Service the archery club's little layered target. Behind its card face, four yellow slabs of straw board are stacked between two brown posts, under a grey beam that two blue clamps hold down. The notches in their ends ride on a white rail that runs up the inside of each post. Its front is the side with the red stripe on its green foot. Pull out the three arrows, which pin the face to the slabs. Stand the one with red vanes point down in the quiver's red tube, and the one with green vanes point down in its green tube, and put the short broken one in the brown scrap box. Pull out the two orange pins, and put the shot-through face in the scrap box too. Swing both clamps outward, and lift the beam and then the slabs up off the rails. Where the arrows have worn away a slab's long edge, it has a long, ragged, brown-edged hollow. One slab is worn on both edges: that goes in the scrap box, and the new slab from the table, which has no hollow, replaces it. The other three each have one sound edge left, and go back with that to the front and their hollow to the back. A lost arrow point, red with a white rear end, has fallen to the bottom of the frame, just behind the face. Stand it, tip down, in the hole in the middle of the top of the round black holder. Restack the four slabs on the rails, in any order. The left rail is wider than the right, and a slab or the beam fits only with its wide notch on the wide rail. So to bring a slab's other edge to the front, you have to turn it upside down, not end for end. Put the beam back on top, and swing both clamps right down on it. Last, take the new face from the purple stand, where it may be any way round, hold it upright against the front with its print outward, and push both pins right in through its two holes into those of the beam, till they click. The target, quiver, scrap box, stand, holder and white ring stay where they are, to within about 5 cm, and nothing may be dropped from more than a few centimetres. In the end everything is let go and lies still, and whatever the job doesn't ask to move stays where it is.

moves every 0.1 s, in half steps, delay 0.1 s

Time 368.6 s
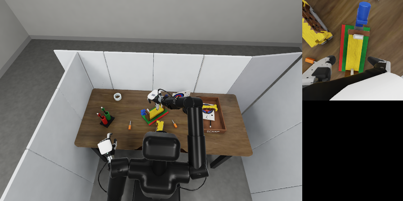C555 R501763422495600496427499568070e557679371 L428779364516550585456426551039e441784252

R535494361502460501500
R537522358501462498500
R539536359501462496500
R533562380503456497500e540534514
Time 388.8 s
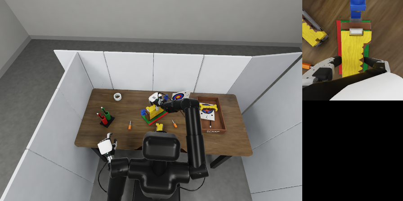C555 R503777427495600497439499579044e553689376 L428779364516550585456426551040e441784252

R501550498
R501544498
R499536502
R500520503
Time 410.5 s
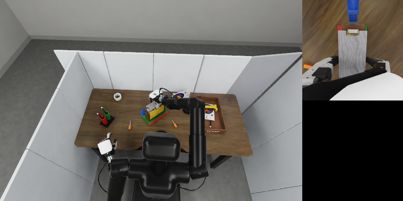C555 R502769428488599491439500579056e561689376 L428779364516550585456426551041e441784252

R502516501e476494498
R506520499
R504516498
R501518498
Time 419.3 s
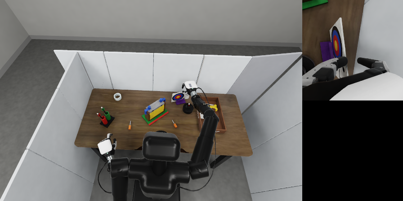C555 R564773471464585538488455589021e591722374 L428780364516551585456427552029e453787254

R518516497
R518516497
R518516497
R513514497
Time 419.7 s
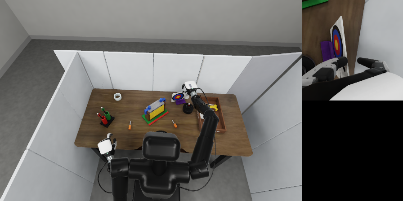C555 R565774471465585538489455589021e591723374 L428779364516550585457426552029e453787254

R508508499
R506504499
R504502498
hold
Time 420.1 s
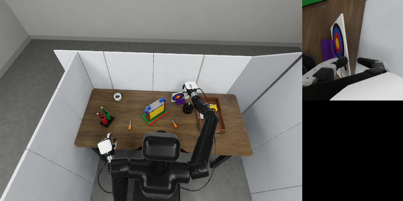C555 R566775471466586538489456589021e592723374 L428779364516550585457426552029e453787254

hold
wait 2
R498512499
R497524497
R497534495
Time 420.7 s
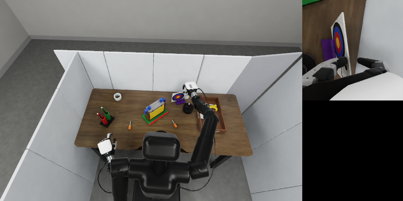C555 R566776471466586538489456589021e592724374 L428779364516550585457426552029e454787254

R493534492
R494522495
R497510497
R497502500502500501477
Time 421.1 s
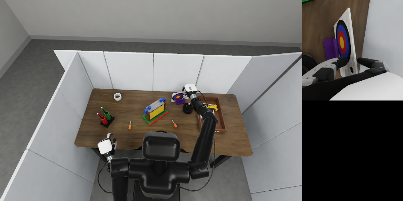C555 R566781469466586538489457589021e591727374 L428779364516550585457426552029e454787254

R497498500502500501477
hold
hold
hold
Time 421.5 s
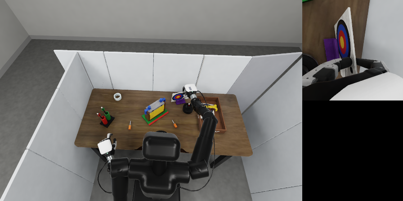C555 R566781469466586538489456589004e591727374 L428779364516550585457426552029e453787254

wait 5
R500480500 L545472498516518521500
R500462500 L592444497534538540500
R497448500 L616436493541548548500
R503434503 L616446490542546549500
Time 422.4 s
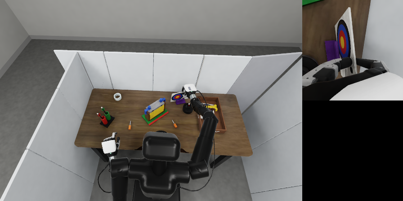C555 R564779469466586537488457589004e592724373 L439771363522540589480412544029e451787254

R494410482507482498500 L615448488545544549500e423502525
R482390462512462494500 L617446489545544549500e411506541
R464398427512456494500 L617448489547542550500
R451412404514460496500 L615448488551540551500
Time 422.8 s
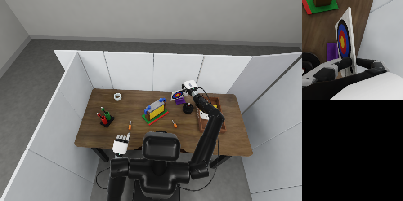C555 R561764463462586535473453584004e598713370 L462761361536523590524404515030e439787259

R438432386513462497500e563438448 L612452488552540550500e417514600
R434444380511464496500e557452448 L608456490554538551500e405508621
R434448380508468499500 L603464493555538552500
R433446379508468499500 L599466495555538552500
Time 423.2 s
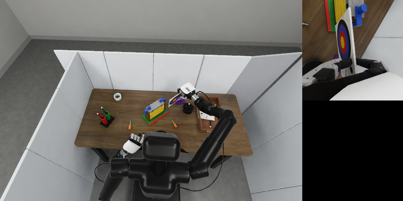C555 R550753442457585531450449570004e608701362 L484754359552510585557422474030e425790277

R431448378510468498500 L590474500557534554500e428478673
R433452379511470496500 L583478505557532554500e426454684
R433452379511468496500e524474463 L571490514556530558500
R434452378510468498500e522480466 L563494517558530559500
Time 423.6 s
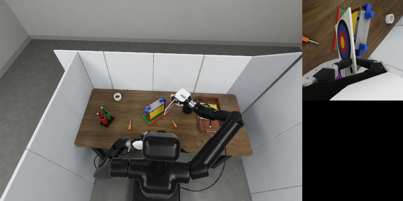C555 R536745419452584527435446553004e613694355 L501751360567503574570463439030e414786308

R436450379510468498500 L549500529551524551500
R434448380511466496500 L537502537543520542500e474400644
R459466426507478495500 L527500543524512524500e480414605
R487484474503492497500 L522500546513504513500
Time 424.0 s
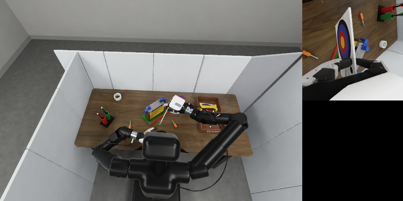C555 R523736396448583521425444534004e615689351 L510751365576505565565505424030e409773335

R504496501 L512500530505500504500
R505500504 L505500509e499486514
R503500503 Le495488506
R503500503
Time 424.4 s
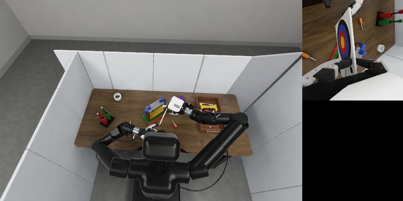C555 R522735394448583521424444532004e615688350 L512751370576505565564510424030e409767342

hold
hold
hold
hold
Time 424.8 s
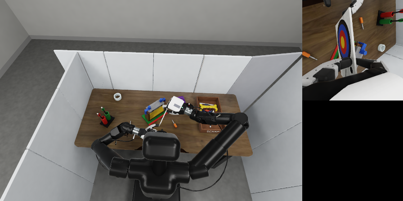C555 R523735394448583521423444532004e615688350 L512751370576505565564510424030e409766344

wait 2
L507500526501500506500
L513500554502500514500
L513498557502498510500e506448553
L512496543e500452541
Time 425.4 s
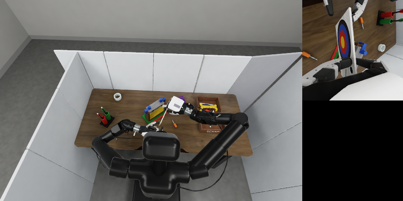C555 R523735394449583521423445532004e615688350 L513751376576508565564513424030e409763347

L505502522
L501504511
L500502503500500503467
L502502501499500502467e496488505
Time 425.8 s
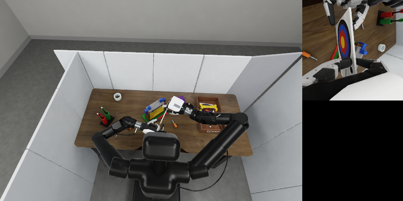C555 R523735394449583521423445532004e615688350 L514751380576509565564514424020e409758352

L502500501500500500494
hold
hold
hold
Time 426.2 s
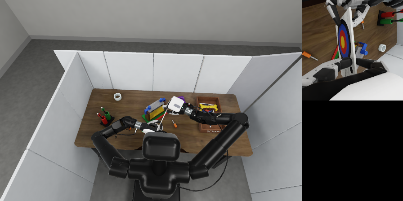C555 R523735394449583520423445533004e615688350 L514751380576509565564515424004e409757352

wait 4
R498500499502500501530
R500500500500500500530
R500502500500500500516
R501502498500500500505
hold
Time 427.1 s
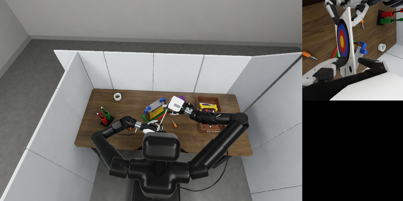C555 R523735395449583521423445533024e615687350 L514751380576509565563515424004e409757352

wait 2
R504474498
R507446498
R511414486490504502500
R514398476479506504500 Le492482507
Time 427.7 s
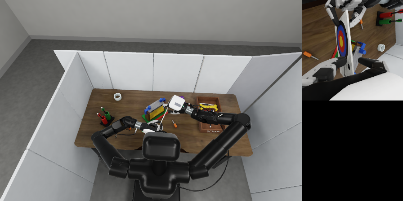C555 R524730394448584518424446535024e616684346 L514751380576509565563515424004e409756352

R517398488461512507500 Le492478507
R517406504444518509500e503462458
R518424532438516509506e492480491
R517440549436512513506
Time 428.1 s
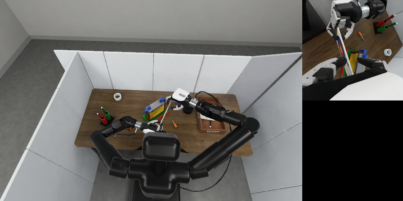C555 R528713392444583493432460561025e617676338 L514751380576509565563515424004e408754353

R516460572435508517505 L502492501501500498500
R513480580432502520500 L505480504505502494500
R518502592433498529505e468570595 L511460509512502489500
R525522603437496534505e465604608 L516444513517500485500e512486520
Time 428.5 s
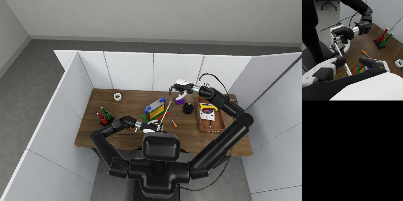C555 R530703403433562459438484577028e611678346 L515749380576506565564515424004e409754354

R531538612440492546505 L518432512519502482500e517486524
R532552616446490551500 L520428513521502481500
R529568595462492547500 L518436512517502483500
R525576574478494544500e409654578 L517444511515502484500
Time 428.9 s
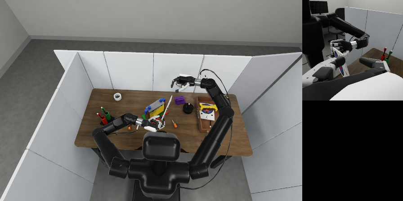C555 R536706421425521437435494576030e602698365 L518737383576490564565517426004e411752357

R510568536490500525500 L511462509512502489500
R496550505493502512500 L509474505506502492500
R495522491 L504486501
R499502494 L503492500
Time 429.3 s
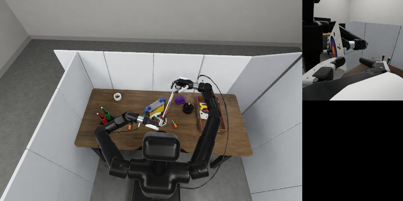C555 R537718427424504435435492575030e594716373 L520731384576482563565517426004e414752359

hold
hold
hold
hold
hold
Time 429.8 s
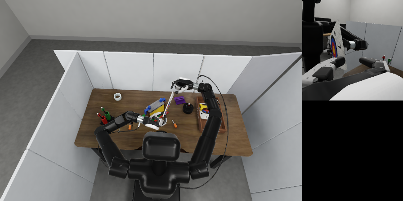C555 R536718427425504434434491575030e595716372 L520730385576481563565517426004e414752360

hold
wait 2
R490500477
R482502452500502500500
R484506441
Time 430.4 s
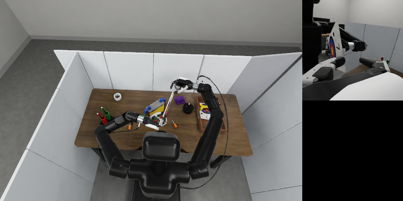C555 R535717425423504436436489576030e598715371 L520730384576480562565517426004e415751360

R484506443
R487506459e534520476
R491506470e527528483
R497498487
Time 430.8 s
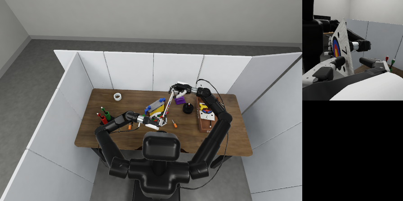C555 R532718416424506435435490575030e607714365 L520730384576480562565517426004e415751360

R499502494
R501506498498500499467
R500506500500500497467
R502506501498502499495
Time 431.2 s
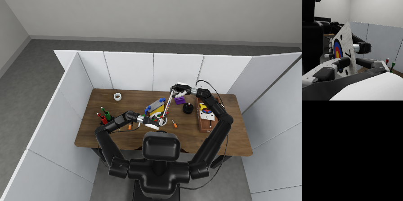C555 R532717415424504435435489575007e608716364 L520730385575480563566517426004e415751360

R500504500e501512498
R500504500
hold
hold
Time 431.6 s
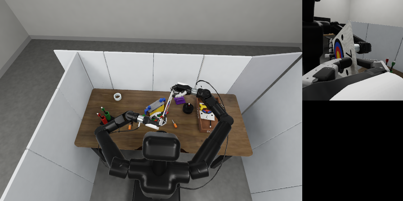C555 R532718415424504435435490576004e609717363 L520730385575481563566517426004e415751360

hold
hold
hold
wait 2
L498500499500500500530
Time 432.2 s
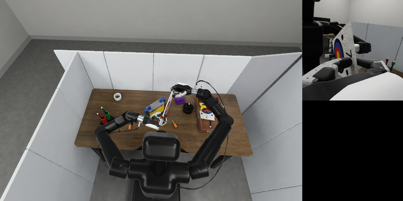C555 R532718415424504436436490576004e609717363 L520730385575481563566517426004e415751360

L498500499500500500530
L500502500500500500516
L499502504499498502505
L499502504
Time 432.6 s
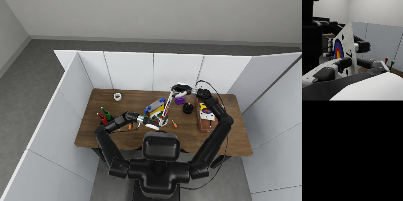C555 R532718415423504436436490576004e609717363 L520730384576480562565517426022e414752360

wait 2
L489508476
L477516448
L455534435483488505500
L438550440464476510500
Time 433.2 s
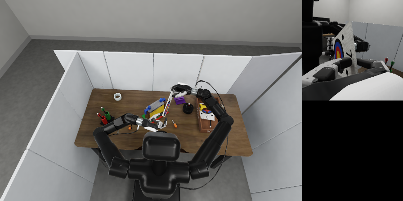C555 R532718415423504436436490576004e610717363 L517731379575481564566516427023e410752356

R492528481502516476500e535488469 L410574468456470513505
R486558463500532452500e561462444 L390592496455468515505
R490572443512538443500 L381604530457464515505
R489584437526536439500 L381604540460466514500
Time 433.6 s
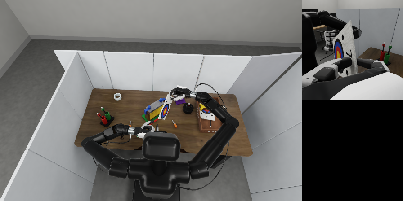C555 R530728412417523449449503586004e615714358 L501745374562506578578502438024e396753339

R483590445541526443500 L384602548463468511500
R480600455550518445500 L385602551466470511500
R473604486558510454500 L388604553464468512505
R468610508563502461500e438484561 L388604553466468514505
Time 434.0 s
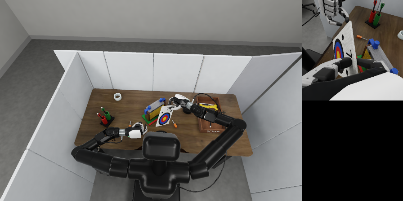C555 R529746407427566483468489594004e619708353 L480764383544531584589495455025e387750324

R454600535560494474500 L393608553466468514505
R454590558558488475500 L396610552464468512500
R458560559533492488500e429528556 L410620545456462516500
R471544546507500495500e442506540 L420626538452456518500
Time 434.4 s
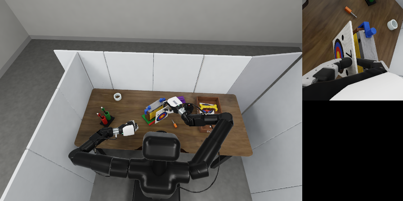C555 R520763416440579513459456580004e606712365 L457786395518557580598495482027e385750320

R476526537 L455596520469470513500
R472504541 L488562506484486507500
R480498525 L504540498492496501500e507506513
R490498510e474476513 L504536498e506504512
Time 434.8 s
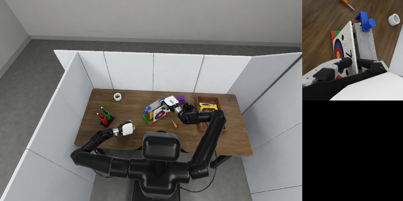C555 R517768422442580514459457580004e599713370 L451800397503570572600500496027e386752320

R496498502e481474508 L499522502
R496494502 L500508500
R497492503
R496492502
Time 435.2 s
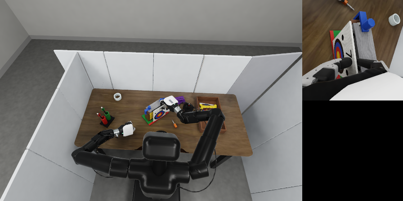C555 R516768422442581513459457581004e596711371 L451804397502571570600500497027e387752322

hold
hold
hold
hold
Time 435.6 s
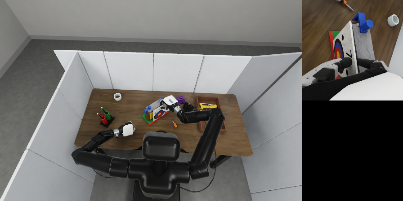C555 R516768423442580513459457580004e596711372 L451804397502571570600500497027e387752322

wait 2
R495502506 L502512501
R488502511500498500500 L502522501
R485502516500496500500 L504526498
R485502516e469482513 L504524498
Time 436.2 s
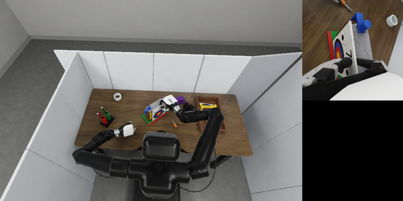C555 R515768424441580513459456580004e594710372 L452806398503570571600500497027e388754322

R486502517500496497500e464478512 L503516500
R483500517501494496500 L501508498
R492500514 L498504499500500500469
R496502505 L498502499500500500469
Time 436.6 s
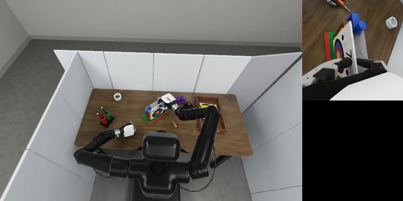C555 R512768427441580512456457579004e590708374 L452808398503570571600500497021e389755322

L500502497500500500490
L500502497500500500490
L500502497500500500490
hold
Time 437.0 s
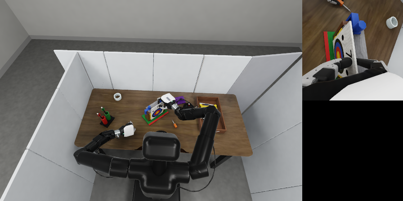C555 R512768427442580511456457579004e589708374 L452808398503570571600500497015e388755322

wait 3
L500484500
L500466500
L499454502
L495448506
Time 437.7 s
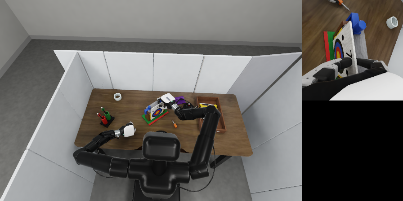C555 R512768427442580511456457579004e589708374 L453806397504571570600499496015e388754322

L496500505502500501514
L498550506503500500510
L502554501500498500506
L503536493e507512503
